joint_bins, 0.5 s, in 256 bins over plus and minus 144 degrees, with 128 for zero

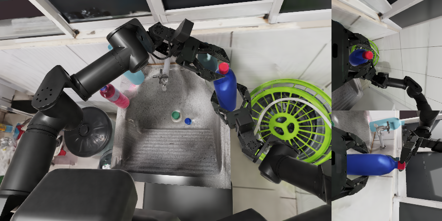R joints -42 -59 105 -90 -49 -51 -36, 475 -222 118, 94 34 -9, 34 -94 3, 76. L joints -78 6 -87 -54 52 7 -57, 482 -223 245, -24 -85 -47, -96 27 0, 50. Camera 150 -200 948, 26 23 -94, 6 -97 -22

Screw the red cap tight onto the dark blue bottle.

128 128 128 128 128 128 128 242 128 128 128 128 128 128 128 136
